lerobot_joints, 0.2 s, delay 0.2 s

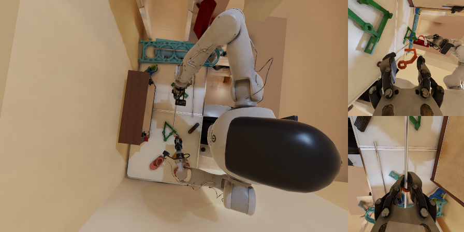R joints 54 -46 -86 -118 -31 -21 2, 322 -235 199, 7 41 -91, 100 2 9, 7. L joints 101 -80 -89 -104 7 4 -72, 282 70 155, 24 -90 -36, 19 -32 93, 52. Camera 323 -55 1189, 1 -4 -100, -99 -12 0
{"right_j1.pos": 54.3, "right_j2.pos": -45.9, "right_j3.pos": -86.0, "right_j4.pos": -118.2, "right_j5.pos": -31.0, "right_j6.pos": -20.5, "right_j7.pos": 2.2, "right_grip.pos": 6, "left_j1.pos": 101.3, "left_j2.pos": -80.3, "left_j3.pos": -89.4, "left_j4.pos": -103.8, "left_j5.pos": 7.1, "left_j6.pos": 4.2, "left_j7.pos": -71.9, "left_grip.pos": 44}

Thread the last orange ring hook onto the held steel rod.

{"right_j1.pos": 54.3, "right_j2.pos": -45.9, "right_j3.pos": -86.0, "right_j4.pos": -118.2, "right_j5.pos": -31.0, "right_j6.pos": -20.5, "right_j7.pos": 2.2, "right_grip.pos": 0, "left_j1.pos": 98.5, "left_j2.pos": -82.4, "left_j3.pos": -88.6, "left_j4.pos": -100.6, "left_j5.pos": -2.8, "left_j6.pos": 16.5, "left_j7.pos": -68.9, "left_grip.pos": 37}
